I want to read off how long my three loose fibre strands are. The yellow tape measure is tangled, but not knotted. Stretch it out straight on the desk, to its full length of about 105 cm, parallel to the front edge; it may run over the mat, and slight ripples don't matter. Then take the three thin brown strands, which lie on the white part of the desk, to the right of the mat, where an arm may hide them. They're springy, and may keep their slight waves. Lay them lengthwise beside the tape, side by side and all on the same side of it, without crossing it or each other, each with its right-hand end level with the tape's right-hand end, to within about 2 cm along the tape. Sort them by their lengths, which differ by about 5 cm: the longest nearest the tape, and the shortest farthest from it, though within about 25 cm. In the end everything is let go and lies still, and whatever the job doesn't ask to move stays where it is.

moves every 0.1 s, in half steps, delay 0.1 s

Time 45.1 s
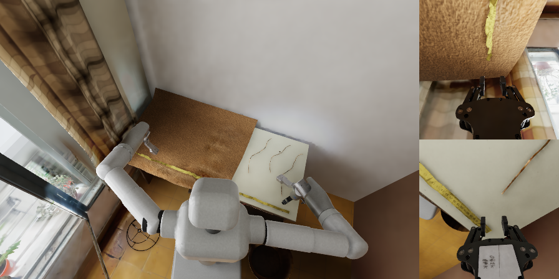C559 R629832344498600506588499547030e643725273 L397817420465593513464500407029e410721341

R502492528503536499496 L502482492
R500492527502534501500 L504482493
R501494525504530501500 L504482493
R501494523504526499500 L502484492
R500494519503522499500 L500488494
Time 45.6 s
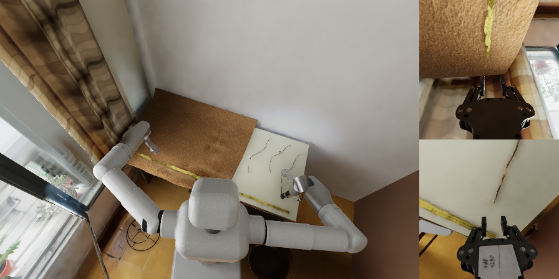C559 R629830350499600509598499518027e644725278 L399813419465593513464500407029e408718339

R500496513502512501500 L497494495
R502496513502510501500 L497496495
R500496513502514501500 L497494495
R502496515503516499500 L497492495
R500496515502518501500 L498490493
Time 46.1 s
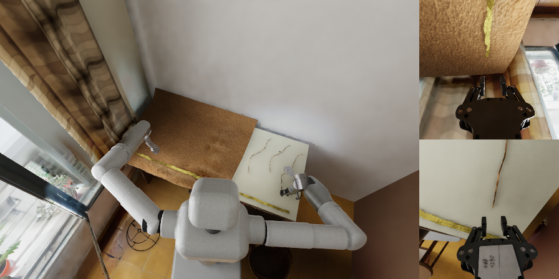C559 R628830353500599510600500505027e644724280 L400811418465593513464500407029e407717338

R501498511502512501500 L497494495
R502498507 L497498497
L495502496
L494502498
L494502498
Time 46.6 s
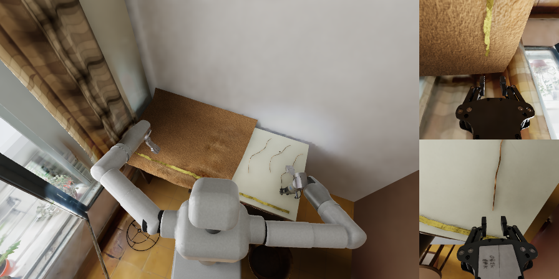C559 R628829354500599511600500500027e644724281 L400810418465593513464500407029e407717338

L494502498
L494502498
L496502499
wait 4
R502520507494488498500
R503538511488476498500
R505546510486474498500
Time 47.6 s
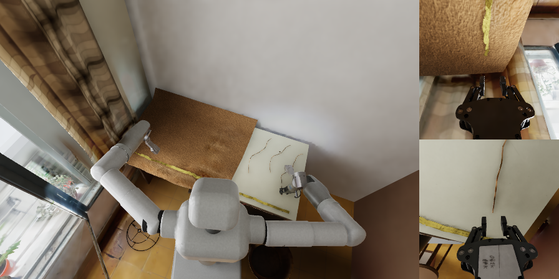C559 R628832356500600508600500508027e643724285 L400810418465593513465500406029e407717338

R506544506486478498500
R505536504490488497500
R504532499494498498500e494514527
R504524495e497516510
R503518497
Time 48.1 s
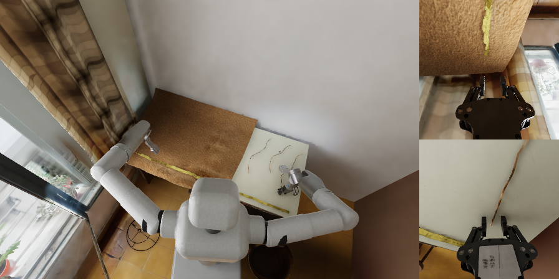C559 R629841357500600501599500517027e642724297 L400810418465593513465500406029e407717338

R501512498498500499487
R501510498498498499487
R500510500500500500486
R503510499500500500493
R499508497500500500489
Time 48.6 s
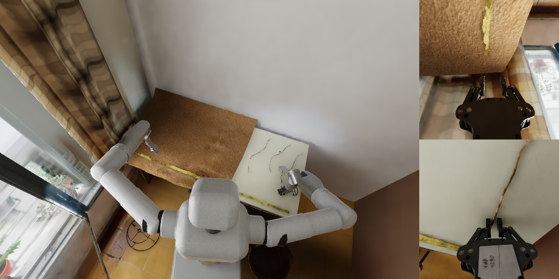C559 R630843357501600501599499517007e642725298 L400810418465593513465500406029e407717338

R495508496499500502493
R497506495
R497506495
R497504495
R497504495
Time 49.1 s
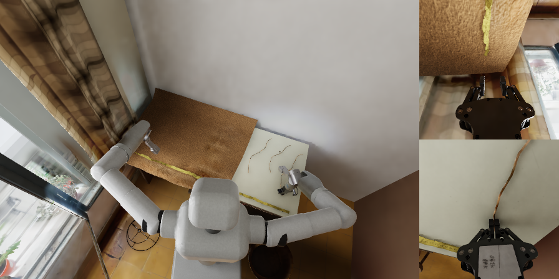C559 R629843358500600501599499517002e642725297 L400810418465593513465500406029e407717338

R497480495504496501500
R495454494508492502500
R489428496511488504500
R479416502513482504500
R468408503515480507500
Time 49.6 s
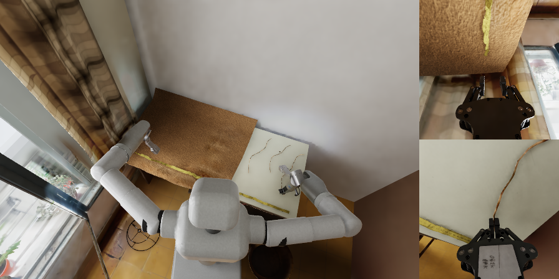C559 R627832356499600507596500527002e643724287 L400810418465593513465500406029e407717338

R465404504514480509500
R463400503514480509500
R465400504513478506500
R463402503513478506500
R463404505515478507500
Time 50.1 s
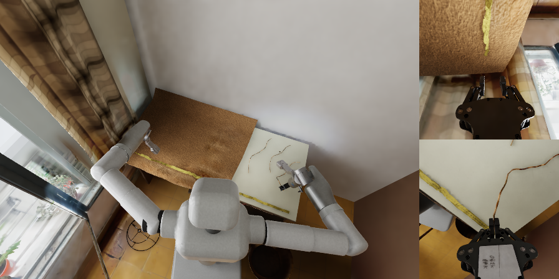C559 R618808356490598515589502546002e643725273 L400810418465593513465500406029e407717338

R456408505515478507500
R450412507515478505500
R440418511513476504500e499490496
R435422513513476506500e501486509
R424436516510478507500
